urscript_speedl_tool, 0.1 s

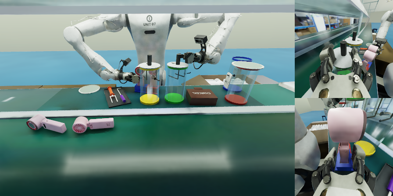R -58 344 885, 97 3 -26, -26 0 -97, 50. L 196 174 768, -86 -14 -49, -49 0 87, 50. Camera 441, 0 50 87, 100 1 0

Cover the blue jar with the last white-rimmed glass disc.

speedl(in_tool([0.000, 0.000, 0.000, 0.00, 0.00, 0.00]), a=5) # right
rq_move(148) # right
speedl(in_tool([0.003, -0.001, -0.018, 0.00, 0.00, 0.00]), a=5) # left
rq_move(148) # left
